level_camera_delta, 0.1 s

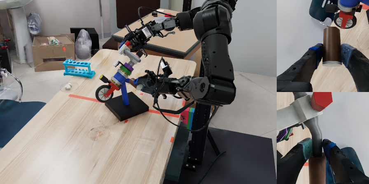R -65 515 1112, -66 17 -73, -56 -76 33, 15. L -4 563 908, -83 25 49, 43 85 30, 25. Camera 776, 0 55 84, 100 0 0

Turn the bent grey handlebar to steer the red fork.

R500500500500500500485 L540461524502494511475
